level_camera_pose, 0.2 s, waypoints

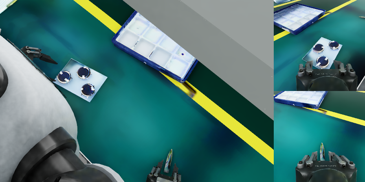R 91 960 227, 21 70 68, 96 0 -29, 33. L -264 934 519, 75 67 2, 2 0 -100, 61. Camera 985, 0 90 43, 100 0 0
R523740307521570568596500471033 L434734380575567502502500400061

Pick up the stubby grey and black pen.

R523742307521570569596499471032 L434733380575567502502501400061
